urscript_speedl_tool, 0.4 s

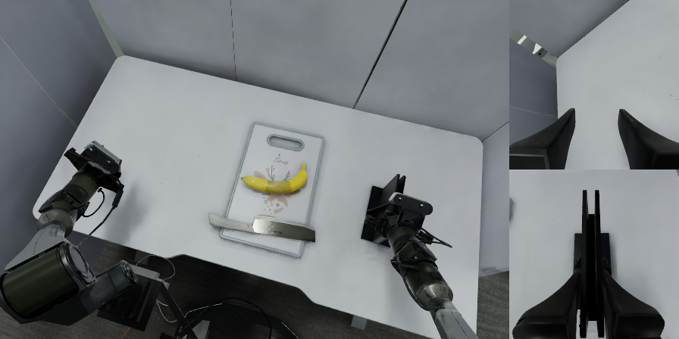R 334 838 230, 19 78 59, 95 0 -31, 20. L -366 808 377, 6 60 80, 72 53 -45, 48. Camera 945, 0 92 39, 100 0 0

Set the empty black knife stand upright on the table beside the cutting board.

speedl(in_tool([0.063, -0.015, -0.079, -0.03, 0.00, -0.05]), a=5) # right
rq_move(255) # right
speedl(in_tool([0.000, 0.000, 0.000, 0.00, 0.00, 0.00]), a=5) # left
rq_move(128) # left
